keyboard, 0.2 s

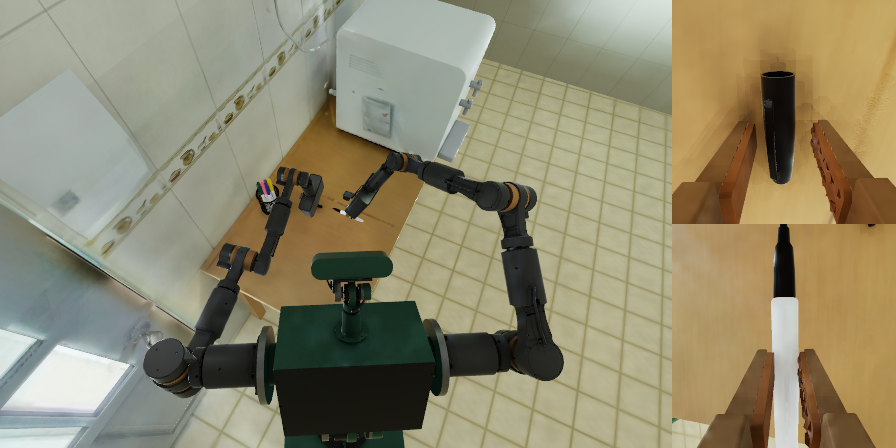R 56 1021 625, -41 91 -6, 44 25 86, 10. L -71 1186 765, 9 96 27, 31 -28 91, 24. Camera 1204, 1 87 49, 100 -1 0

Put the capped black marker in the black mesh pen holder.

R> x10 L> x24
